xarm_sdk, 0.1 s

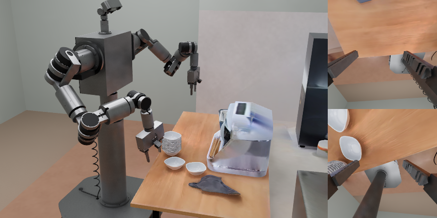R 383 -281 138, 5 23 -97, -33 -92 -23, 78. L 380 435 249, 0 -1 -100, -1 -100 1, 78. Camera 937 -1682 922, -32 88 -34, 94 34 0
right.set_servo_cartesian([383.2, -281.2, 138.3, -166.7, 1.5, -19.5])
right.set_gripper_position(849)
left.set_servo_cartesian([380.4, 434.6, 248.6, 179.2, -0.3, -0.3])
left.set_gripper_position(846)

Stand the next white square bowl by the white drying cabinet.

right.set_gripper_position(847)
left.set_servo_cartesian([389.7, 398.8, 233.5, 176.2, 1.2, -1.8])
